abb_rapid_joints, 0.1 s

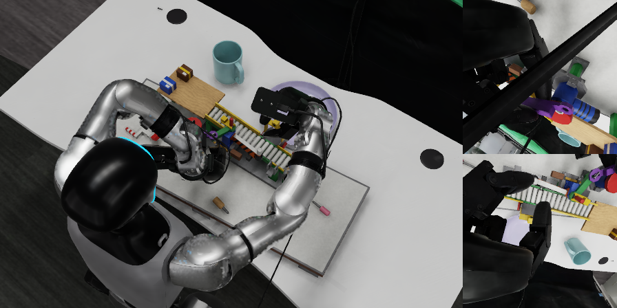R joints -79 -35 63 52 19 -7 42, 368 -47 239, -49 41 -77, 72 68 -10, 24, tips -9 68 131, -8 101 128, -48 45 62. L joints -92 27 -105 -7 58 -42 -43, 307 87 178, 90 42 -7, 9 -3 100, 14, tips 6 -79 129, 8 -96 128, -40 -46 63. Camera -286 -384 1383, 42 27 -86, 55 -84 0
T_ROB_R: MoveAbsJ [-78.5,-35.3,62.5,52.4,19.4,-7.0,41.8], vmax, fine, tool0;
T_ROB_R: g_MoveTo 23.7;
T_ROB_R: Set_thumb [-9.3,67.9,130.9];
T_ROB_R: Set_index [-7.5,101.4,128.5];
T_ROB_R: Set_middle [-47.7,45.3,62.5];
T_ROB_L: MoveAbsJ [-92.2,27.1,-105.0,-6.9,58.2,-42.4,-43.4], vmax, fine, tool0;
T_ROB_L: g_MoveTo 14.4;
T_ROB_L: Set_thumb [6.0,-78.9,128.7];
T_ROB_L: Set_index [7.8,-96.3,128.1];
T_ROB_L: Set_middle [-40.0,-46.1,63.0];

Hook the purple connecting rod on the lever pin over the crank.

T_ROB_R: g_MoveTo 21.8;
T_ROB_R: Set_thumb [-9.3,67.7,131.0];
T_ROB_L: MoveAbsJ [-92.5,28.6,-105.9,-10.5,65.7,-44.6,-37.7], vmax, fine, tool0;
T_ROB_L: g_MoveTo 0.0;
T_ROB_L: Set_thumb [6.0,-78.5,128.8];
T_ROB_L: Set_index [7.7,-96.8,128.3];
